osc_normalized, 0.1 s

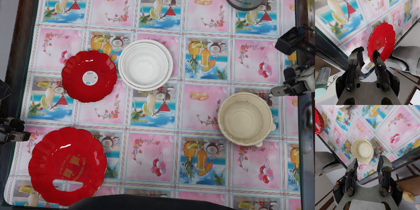R 475 -293 168, 5 52 -85, 67 -65 -36, 59. L 327 343 98, 8 -63 -78, -42 -73 55, 24. Camera 186 -11 1020, 25 2 -97, 7 -100 0

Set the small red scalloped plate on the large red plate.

[0.000, 0.000, 0.000, 0.000, 0.000, 0.000, 0.00, -0.006, -0.005, -0.009, 0.000, 0.000, 0.000, 0.60]
